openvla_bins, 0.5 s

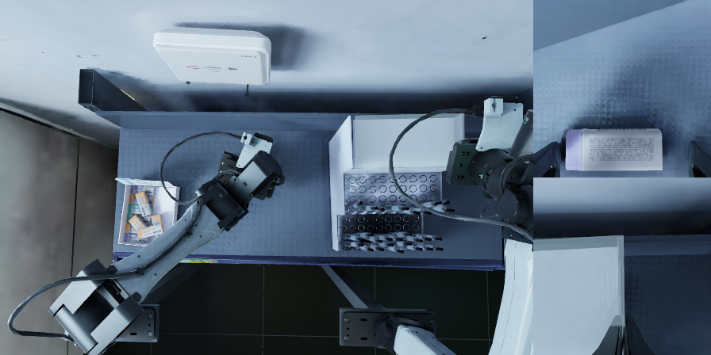R 331 -52 660, 3 -40 92, 100 2 -2, 3. L -31 -29 890, 16 -39 91, 95 32 -3, 79. Camera 900, -2 -8 -100

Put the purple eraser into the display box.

128 128 128 128 128 128 1 129 128 128 128 129 129 209
